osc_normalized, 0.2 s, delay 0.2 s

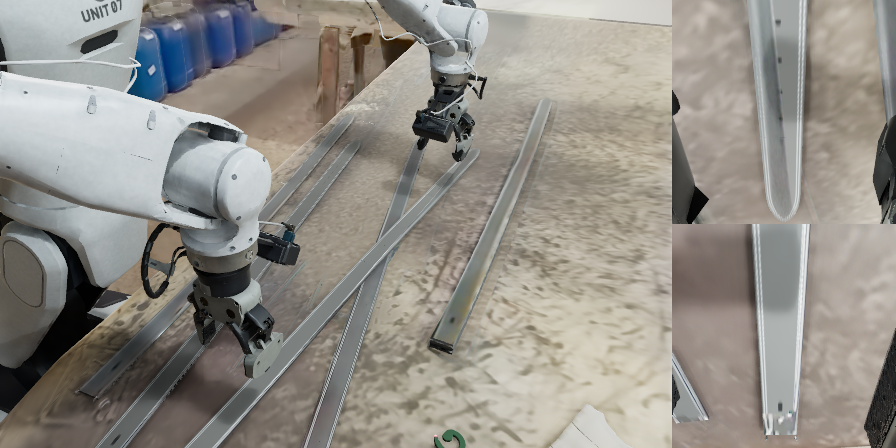R 432 -182 91, 0 0 -100, 100 -8 0, 85. L 494 472 90, 0 0 -100, -99 10 0, 75. Camera 759 -579 606, -36 75 -55, 90 43 0

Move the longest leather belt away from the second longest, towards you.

[0.012, -0.024, -0.148, 0.004, -0.006, 0.001, -0.39, 0.013, -0.020, -0.139, 0.000, 0.000, 0.000, -0.14]
